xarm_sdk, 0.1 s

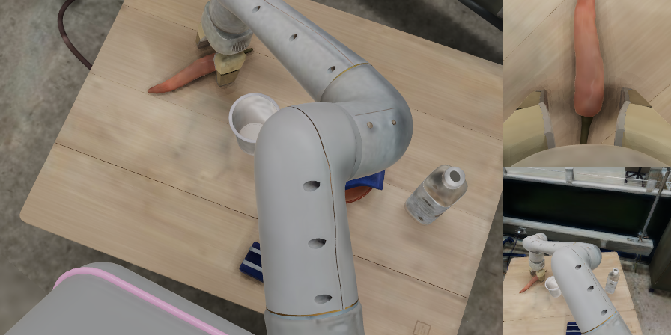R 640 289 19, -20 17 -97, 64 77 0, 71. Camera 149 -7 1310, 25 11 -96, 41 -91 0
arm.set_servo_cartesian([639.9, 289.3, 18.6, -180.0, -15.1, 140.1])
arm.set_gripper_position(464)

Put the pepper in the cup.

arm.set_servo_cartesian([640.0, 289.3, 18.6, -180.0, -15.1, 140.1])
arm.set_gripper_position(436)
